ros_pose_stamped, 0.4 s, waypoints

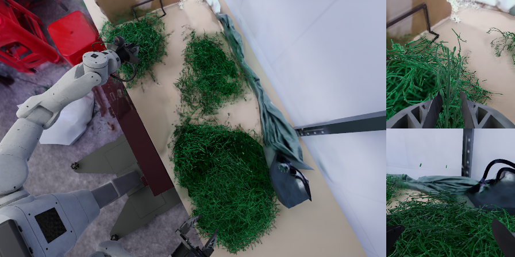R 461 -296 259, 93 27 -25, 28 -96 -1, 82. L 566 505 183, 65 41 -64, 53 -85 0, 20. Camera 565 -10 1029, 4 7 -100, 86 -51 0
right_pose: {position: {x: 0.4609, y: -0.2957, z: 0.2592}, orientation: {x: -0.784, y: -0.108, z: -0.605, w: 0.092}}
right_gripper: {position: 0.0821}
left_pose: {position: {x: 0.5661, y: 0.5047, z: 0.1831}, orientation: {x: -0.870, y: -0.251, z: -0.407, w: 0.115}}
left_gripper: {position: 0.0196}

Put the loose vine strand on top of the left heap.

right_gripper: {position: 0.0822}
left_pose: {position: {x: 0.5815, y: 0.5773, z: 0.1726}, orientation: {x: -0.870, y: -0.252, z: -0.407, w: 0.119}}
left_gripper: {position: 0.0000}
